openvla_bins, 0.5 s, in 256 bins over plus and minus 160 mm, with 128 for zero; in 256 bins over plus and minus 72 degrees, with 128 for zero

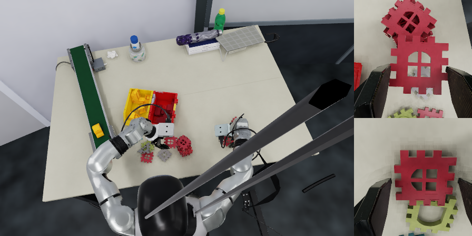R 238 98 1046, -12 44 89, 3 -89 45, 62. L -36 93 934, 58 40 71, -7 89 -45, 52. Camera 1004, -1 -44 -90

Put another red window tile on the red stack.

128 128 128 128 128 128 197 128 128 128 128 128 128 87
